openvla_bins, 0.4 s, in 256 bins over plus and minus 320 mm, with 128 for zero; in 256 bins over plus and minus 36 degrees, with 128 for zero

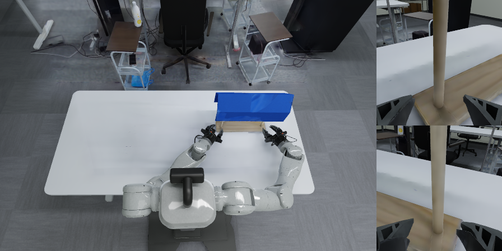R 516 20 1416, -34 -62 71, 93 -35 14, 48. L 192 16 1413, 53 -53 66, 83 50 -26, 48. Camera 1336, 0 -47 -88

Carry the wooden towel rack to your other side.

129 129 126 128 128 128 159 126 129 126 128 128 128 159
